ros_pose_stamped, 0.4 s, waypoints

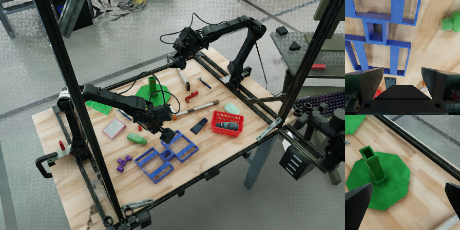R 166 -142 205, 51 51 -69, 72 -70 1, 80. L -146 119 104, 5 -41 -91, 96 27 -7, 62. Camera -791 462 1036, 57 -36 -74, -53 -85 0
right_pose: {position: {x: 0.1660, y: -0.1420, z: 0.2052}, orientation: {x: -0.847, y: -0.359, z: -0.363, w: 0.150}}
right_gripper: {position: 0.0798}
left_pose: {position: {x: -0.1462, y: 0.1189, z: 0.1041}, orientation: {x: 0.583, y: 0.784, z: -0.156, w: 0.145}}
left_gripper: {position: 0.0625}

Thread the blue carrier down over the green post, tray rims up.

right_pose: {position: {x: 0.1660, y: -0.1420, z: 0.2051}, orientation: {x: -0.846, y: -0.360, z: -0.364, w: 0.149}}
left_pose: {position: {x: -0.2132, y: 0.1408, z: 0.0749}, orientation: {x: 0.637, y: 0.750, z: -0.116, w: 0.133}}
left_gripper: {position: 0.0615}
